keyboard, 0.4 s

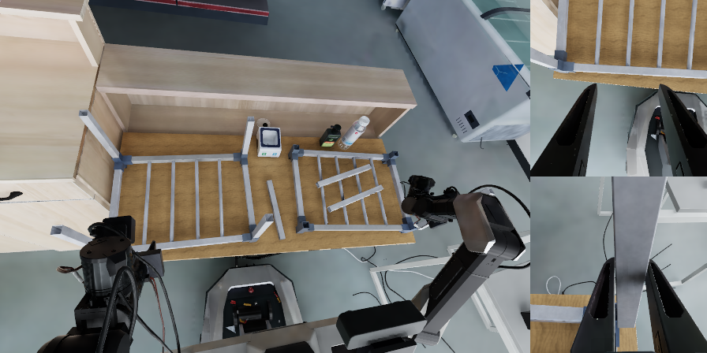R 763 722 243, 93 37 -1, 7 -19 -98, 20. L -156 554 82, -11 77 63, 98 -1 18, 44. Camera 947, 16 89 42, 98 -18 0

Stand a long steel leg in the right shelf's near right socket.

R> x20 L> d7 r11 s3 i2 e5 x1
